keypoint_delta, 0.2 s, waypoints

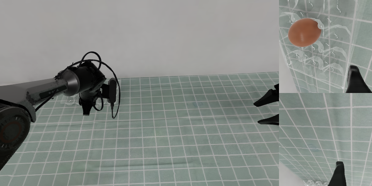R 376 475 330, -55 81 22, -14 17 -98, 61. L -213 496 421, -34 86 37, -1 39 -92, 23. Camera 581, -3 74 67, 100 4 0

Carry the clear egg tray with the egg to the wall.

R500500500501499504499501496 L504492498501502496501499504
